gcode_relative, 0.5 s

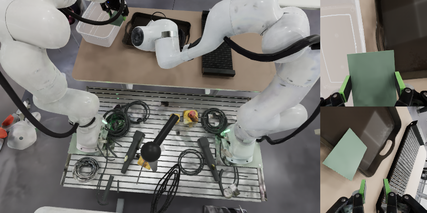R 414 -7 122, 55 -42 -72, 44 -59 68, 33. L 573 313 144, 16 -3 -99, -20 -98 0, 80. Camera -266 23 904, 38 1 -93, 7 -100 2

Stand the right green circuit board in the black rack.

T1 G91 G1 X-14.1 Y54.9 Z-15.4 A-11.0 B-2.5 C-3.6 S33.7
T2 G91 G1 X30.3 Y50.9 Z-0.4 A-0.4 B-3.7 C-0.5 S39.8
